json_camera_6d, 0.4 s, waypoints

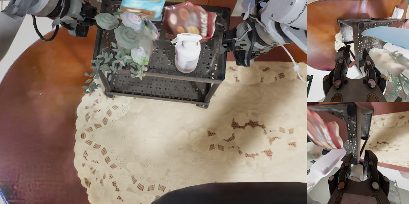R 162 -107 840, -33 17 93, 94 17 30, 33. L -125 -167 854, 47 15 87, 88 1 -48, 33. Camera 1094, 0 -21 -98
{"right": {"position": [0.162, -0.107, 0.840], "rotation": [0.112, -0.970, 0.214, 0.939, 0.174, 0.297], "gripper": 0.033}, "left": {"position": [-0.125, -0.167, 0.854], "rotation": [0.081, -0.989, 0.125, 0.879, 0.012, -0.477], "gripper": 0.033}}

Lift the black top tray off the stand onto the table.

{"right": {"position": [0.159, -0.105, 0.854], "rotation": [0.102, -0.972, 0.211, 0.943, 0.162, 0.291], "gripper": 0.027}, "left": {"position": [-0.119, -0.165, 0.869], "rotation": [0.078, -0.989, 0.123, 0.880, 0.010, -0.475], "gripper": 0.027}}
